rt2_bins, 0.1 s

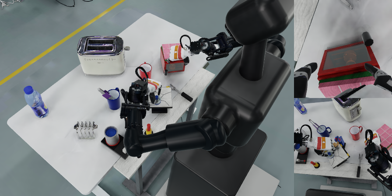R 410 -234 111, 13 -22 -97, 86 51 0, 79, tips -15 82 203, -18 182 213, -23 117 143, -43 121 142, -62 127 142. L 344 34 131, -25 -7 -96, 27 -96 0, 39, tips 1 116 184, 6 181 187, 14 135 130, 34 139 128, 53 146 128. Camera -84 644 1135, 37 -46 -81, -78 -63 0

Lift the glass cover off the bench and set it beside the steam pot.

0 128 128 128 128 128 128 49 128 128 128 128 128 128 128 128 128 128 128 128 128 128 128 128 128 128 128 129 128 255 128 128 128 128 128 128 128 128 128 128 128 128 128 128 128
